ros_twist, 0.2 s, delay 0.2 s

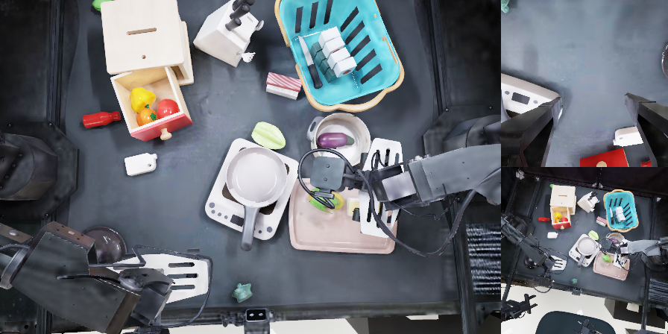R -75 -200 101, 0 2 -100, -97 24 0, 60. L -180 144 131, 1 -1 -100, -1 100 -1, 59. Camera -97 5 699, 13 0 -99, -4 -100 0

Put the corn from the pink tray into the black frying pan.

right_twist: {linear: {x: -0.009, y: 0.051, z: -0.076}, angular: {x: -0.01, y: 0.00, z: -0.01}}
right_gripper: {position: 0.060}
left_twist: {linear: {x: 0.001, y: 0.001, z: -0.003}, angular: {x: 0.00, y: 0.00, z: 0.00}}
left_gripper: {position: 0.060}
